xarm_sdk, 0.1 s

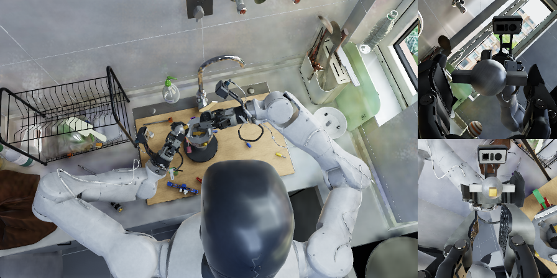R 406 84 359, -14 97 -21, 74 -4 -67, 23. L 393 151 333, 64 -55 55, -68 -5 73, 79. Camera 50 48 1243, 32 1 -95, 1 -100 -1
right.set_servo_cartesian([405.8, 84.3, 358.9, -107.3, -45.3, 20.7])
right.set_gripper_position(164)
left.set_servo_cartesian([392.9, 151.0, 333.1, 53.3, -23.8, 66.1])
left.set_gripper_position(554)

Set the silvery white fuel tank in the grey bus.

right.set_servo_cartesian([412.5, 83.4, 349.6, -103.5, -41.5, 16.0])
right.set_gripper_position(174)
left.set_servo_cartesian([396.5, 148.7, 330.8, 54.9, -19.8, 65.4])
left.set_gripper_position(264)
